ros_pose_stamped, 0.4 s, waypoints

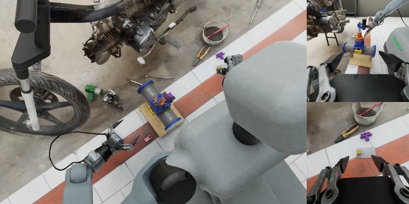R 291 -393 67, 46 -17 -87, -31 -95 2, 72. L 237 225 300, 24 -91 -35, -96 -27 2, 100. Camera 48 229 1376, 21 -13 -97, -53 -84 0
right_pose: {position: {x: 0.2912, y: -0.3928, z: 0.0671}, orientation: {x: 0.956, y: -0.149, z: 0.246, w: 0.049}}
right_gripper: {position: 0.0716}
left_pose: {position: {x: 0.2373, y: 0.2246, z: 0.3003}, orientation: {x: 0.656, y: -0.492, z: 0.449, w: 0.353}}
left_gripper: {position: 0.1005}

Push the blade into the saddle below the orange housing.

right_pose: {position: {x: 0.3087, y: -0.3958, z: 0.0348}, orientation: {x: 0.959, y: -0.149, z: 0.236, w: 0.045}}
right_gripper: {position: 0.0400}
left_pose: {position: {x: 0.2374, y: 0.2256, z: 0.2993}, orientation: {x: 0.658, y: -0.491, z: 0.449, w: 0.353}}
left_gripper: {position: 0.1013}
